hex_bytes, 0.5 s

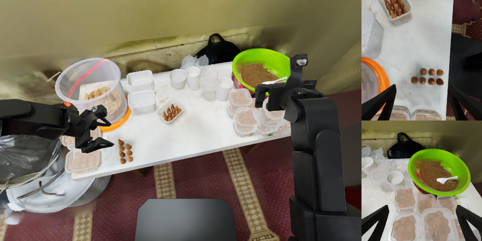R 283 374 330, 6 52 85, 99 -12 1, 99. L -243 488 229, 53 83 17, 33 -1 -95, 76. Base. Camera 623, 0 87 50, 100 0 0

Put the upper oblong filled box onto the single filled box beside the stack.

80080080080080080002653478368E7C68DF8311F1800800800
